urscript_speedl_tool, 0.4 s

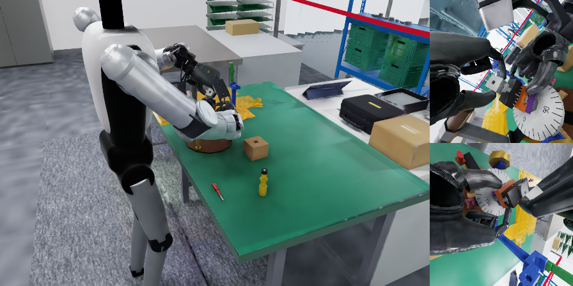R -6 602 1315, -76 31 57, 60 0 80, 40, tips 74 130 70, 41 141 146, 26 99 68, 2 107 72, -20 113 68. L -22 553 1330, 23 91 36, -81 -3 59, 29, tips 50 -125 89, 6 -131 147, -8 -97 68, -29 -99 69, -49 -97 67. Camera 768, 0 51 86, 100 0 0

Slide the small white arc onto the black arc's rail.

speedl(in_tool([0.000, 0.000, 0.000, 0.00, 0.00, 0.00]), a=5) # right
rq_move(255) # right
set_thumb([0.000, 0.000, 0.000]) # right
set_index([0.000, 0.000, 0.000]) # right
set_middle([0.000, 0.000, 0.000]) # right
set_ring([0.000, 0.000, 0.000]) # right
set_little([0.000, 0.000, 0.000]) # right
speedl(in_tool([0.009, -0.001, -0.003, 0.01, 0.32, 0.00]), a=5) # left
rq_move(255) # left
set_thumb([0.000, 0.000, 0.000]) # left
set_index([0.000, 0.000, 0.000]) # left
set_middle([0.000, 0.000, 0.000]) # left
set_ring([0.000, 0.000, 0.000]) # left
set_little([0.000, 0.000, 0.000]) # left
